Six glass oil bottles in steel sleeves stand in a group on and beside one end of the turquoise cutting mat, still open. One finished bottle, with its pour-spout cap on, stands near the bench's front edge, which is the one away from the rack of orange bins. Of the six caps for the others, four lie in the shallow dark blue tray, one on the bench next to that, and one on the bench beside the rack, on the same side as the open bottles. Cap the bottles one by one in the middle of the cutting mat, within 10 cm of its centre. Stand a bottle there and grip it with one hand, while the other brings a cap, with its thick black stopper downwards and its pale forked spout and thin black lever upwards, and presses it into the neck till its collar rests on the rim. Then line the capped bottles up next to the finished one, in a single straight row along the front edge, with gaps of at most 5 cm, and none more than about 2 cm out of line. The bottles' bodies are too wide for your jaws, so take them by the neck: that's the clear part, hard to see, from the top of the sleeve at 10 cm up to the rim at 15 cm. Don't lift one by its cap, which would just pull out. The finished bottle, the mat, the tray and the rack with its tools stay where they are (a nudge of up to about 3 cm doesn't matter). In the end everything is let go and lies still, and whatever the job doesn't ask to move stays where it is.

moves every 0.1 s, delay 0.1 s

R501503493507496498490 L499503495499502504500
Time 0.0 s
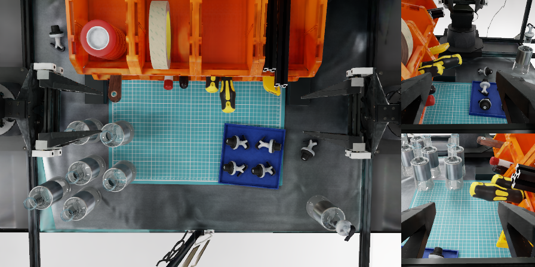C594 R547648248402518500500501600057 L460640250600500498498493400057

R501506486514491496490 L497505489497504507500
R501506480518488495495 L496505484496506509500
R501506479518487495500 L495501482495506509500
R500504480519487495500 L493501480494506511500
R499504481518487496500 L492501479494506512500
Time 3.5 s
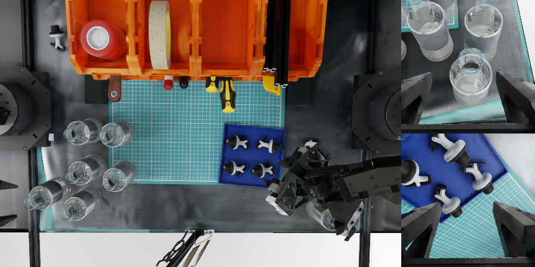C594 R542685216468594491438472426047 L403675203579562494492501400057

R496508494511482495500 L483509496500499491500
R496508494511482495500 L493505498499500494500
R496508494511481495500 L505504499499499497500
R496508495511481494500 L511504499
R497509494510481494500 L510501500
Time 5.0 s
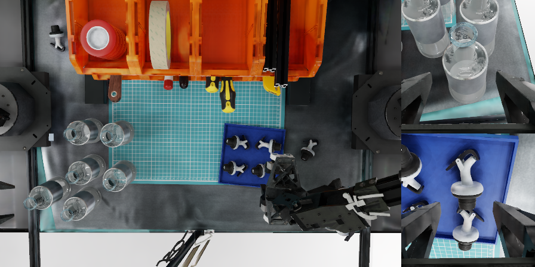C594 R541701211489599513492512401047 L400680201585553495493502400057

R498501499
R500499500
R500497501
R501497501
R501496501
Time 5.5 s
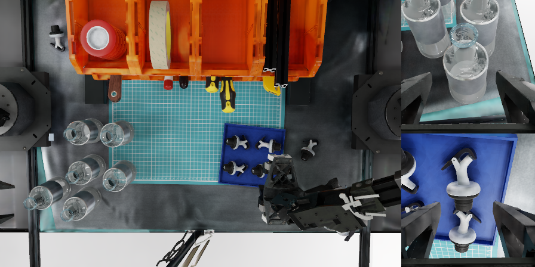C594 R540703211488598513493512401047 L400680202585553495493501400057

R501496501
R501496501
R501496501
R501496501
R500496500
R499497500
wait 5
R499508502500499500500 L506502499
R496515504 L513503499
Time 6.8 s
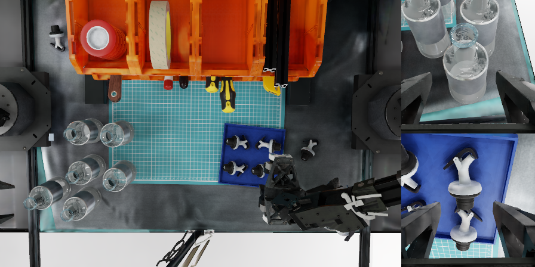C594 R540702211488598513493512401047 L400680202585553495493501400057

R496521505500498500500 L517506499
R497526506 L517508499
R498525505 L519511499
R498524504 L522514499
R499519504 L519512499501501499493
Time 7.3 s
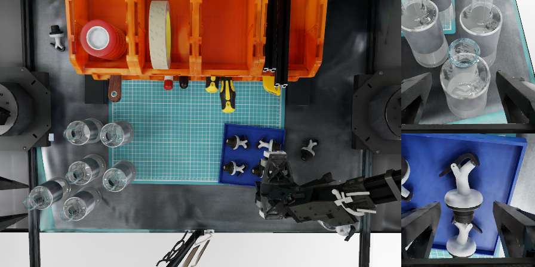C594 R538709212486598512495511401047 L407683201584553495493500400057

R500514504 L515510499500501499493
R500510504 L508506499500501499491
R501508504 L504504499501501500495
R501507503501500499491 L502503500501500500487
R501506503501500499491 L501502500501500500489
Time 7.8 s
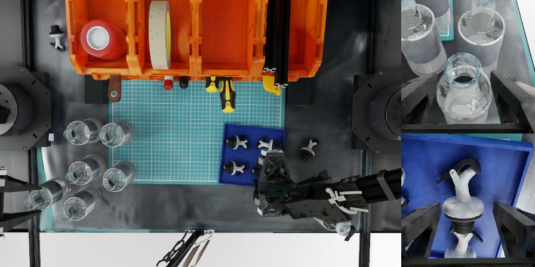C594 R538712212486598512496511401045 L412686201584553494493500400045

R501505502501501499495 L500502500501500500494
R501505502
R501504502
R500502502
R500501501500500500481 L501500500500500500478
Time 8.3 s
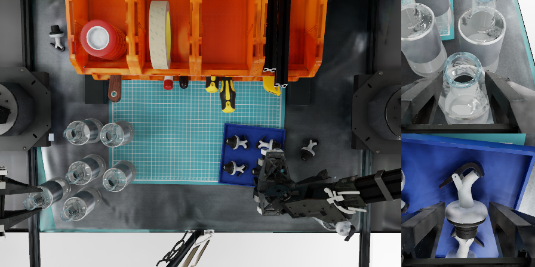C594 R538713212487598512495512401039 L412686201584553494493501400037

R500501501500500500481 L500500500500500500478
R500501501500500500489 L500499500500500499487
R501501501500500500489 L500500500500500500488
R501501501500500500489 L500500500500501500488
hold
R500489500 L500496500
R499479499499501501490 L499493499
R499478499 L499493500
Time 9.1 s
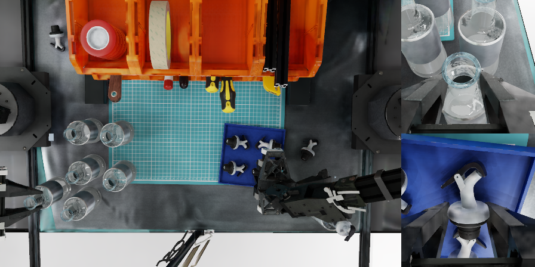C594 R539713213488598513495513401031 L412686201585553494493501400027

R494474494493507506490 L499489500
R490472490488512509490 L499485499
R488472488485515510490 L499480497
R489477489485517510490 L499477497
R492485493490511507490 L499483497
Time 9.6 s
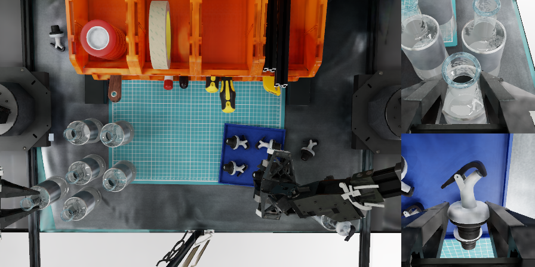C594 R537704211481598504479500402031 L413681201585553494492502400027

R496490495494504504490 L499490497
R498493497497501502490 L498495497
R498494497 L498496497
R498494497 L499496496
R498494497 L499497496
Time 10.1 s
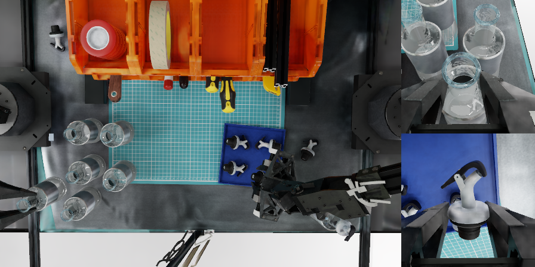C594 R536702211478597500473494404031 L413679201585553495493501400027

R498495497 L499497497
R498497499 L499498498
R498498499
hold
hold
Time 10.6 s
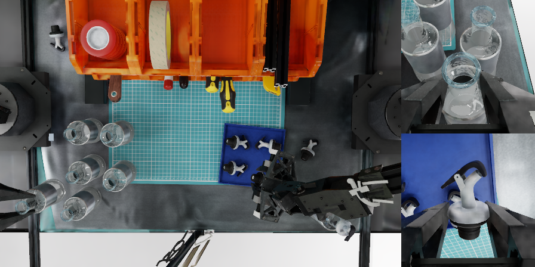C594 R535701210477597499473492404031 L412678201585553494493500400027

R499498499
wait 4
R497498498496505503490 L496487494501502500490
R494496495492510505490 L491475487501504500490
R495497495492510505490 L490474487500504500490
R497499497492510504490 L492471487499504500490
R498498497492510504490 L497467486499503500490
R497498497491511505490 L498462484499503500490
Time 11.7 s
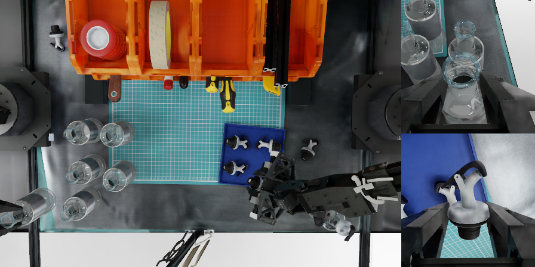C594 R533699208469595492463480409031 L409668196585553490487502401025

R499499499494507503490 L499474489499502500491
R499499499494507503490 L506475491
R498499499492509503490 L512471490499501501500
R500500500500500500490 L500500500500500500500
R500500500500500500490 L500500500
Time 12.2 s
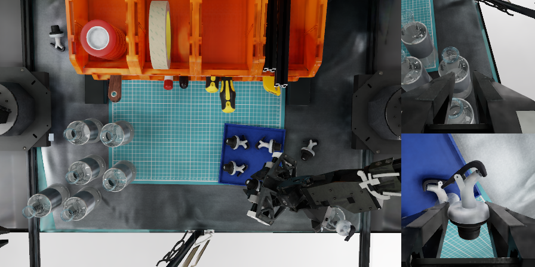C594 R531697207462591486455469416031 L411655191584552488484502401014

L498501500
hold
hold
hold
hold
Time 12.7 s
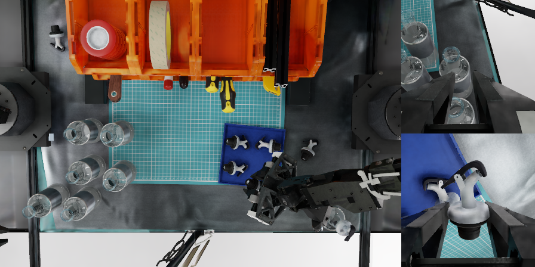C594 R531697207462591486456469416031 L410656191584552487484503401014

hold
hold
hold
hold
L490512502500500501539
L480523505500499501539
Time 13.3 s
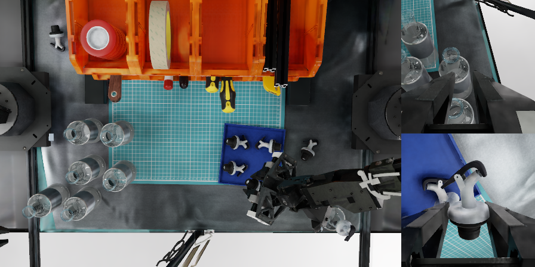C594 R531697207462591486455469416031 L410656191584552488484502401021

L476527506501499501526
L475529509502499500507
L476531512
L477530513
L480526512502499499500
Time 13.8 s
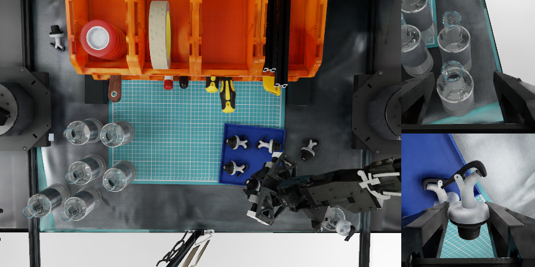C594 R531697207462591486455469416031 L400666194584554488486500401052

L488517509
L498516507
L504517506
L506517506
L506515506
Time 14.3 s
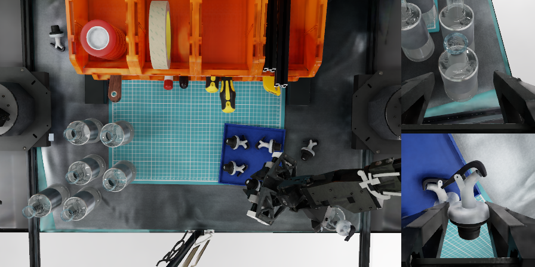C594 R531697207462591486455469416031 L397673195583554488486500401052

L506513506
L505511505
L505511505
L505511505501498499500
L505510506
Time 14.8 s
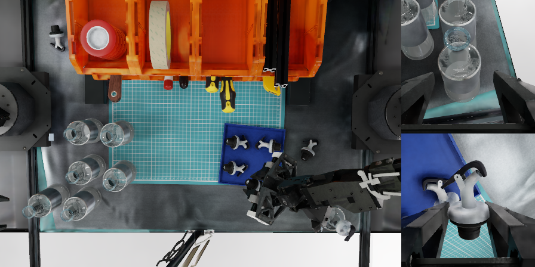C594 R531697207462591486455469416031 L398677196583554489487500401052

L505507506
L504505505
L503504505
L502503504
L502503504
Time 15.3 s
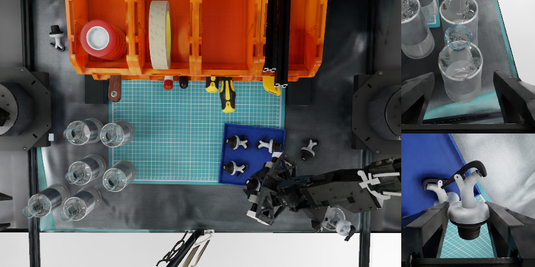C594 R531697207462591486455469416031 L399679196583554489487500401052

L502503505
L502502504
L501501503
hold
hold
hold
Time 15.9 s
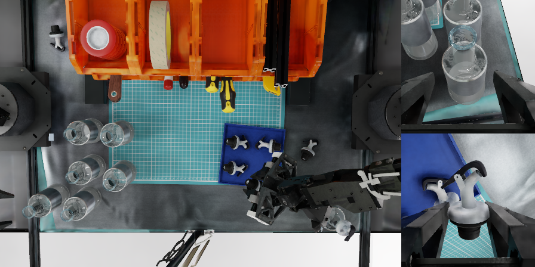C594 R531697207462591486455469416031 L399679197584553490488501401053

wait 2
L511506499
L522511498
L528514497
L527515497
L520512497
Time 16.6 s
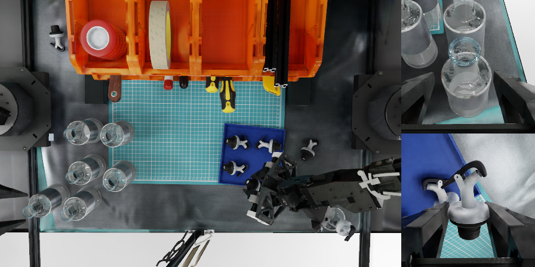C594 R531697207462591486455469416031 L406683197584553491489501401053

L515509498
L508505497500501500493
L504502498500501500493
L502500499500501500486
L501500499500500500489
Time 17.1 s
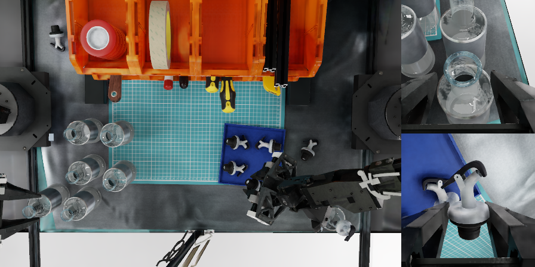C594 R531697207462591486455469416031 L411686196584553491488502401045

L501500499500500500494
hold
hold
hold
L500500499499500500478
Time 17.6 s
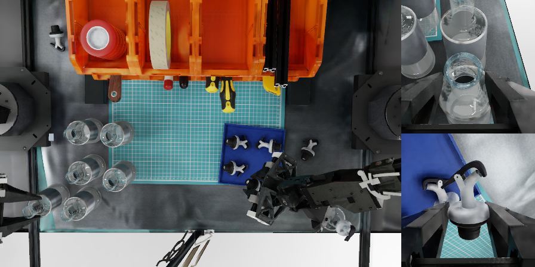C594 R531697207462591486455469416031 L411686196584553491488502401037

L500500500500500500478
L499500499499500500487
L500500500500500500489
L500500500500500500489
L500500500500500500489
L500497500
L500493500
L500487500
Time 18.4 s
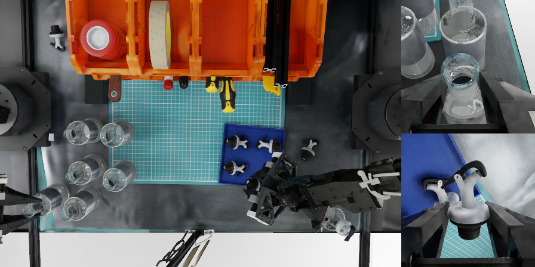C594 R531697207462591486455469416031 L411686196584553491488502401026

L500482499
L500479499
L500477499499500500492
L499485499
L499492500
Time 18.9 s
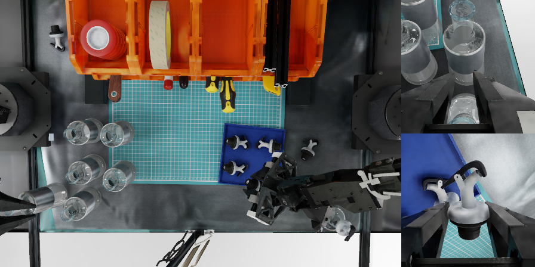C594 R531697207462591486455469416031 L412679196584553491488502401015

L499497499
L499498499
L499498499
L499498499
L499498499
hold
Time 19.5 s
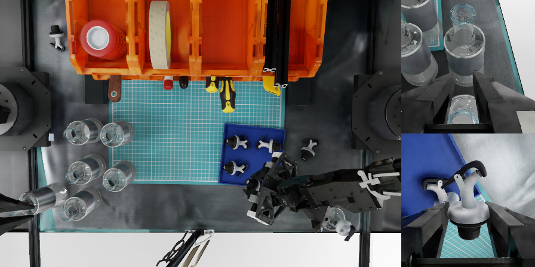C594 R531697207462591486455469416031 L411678196584553491488501401014

hold
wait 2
L502499500
L504498501
L504497502
L505497501
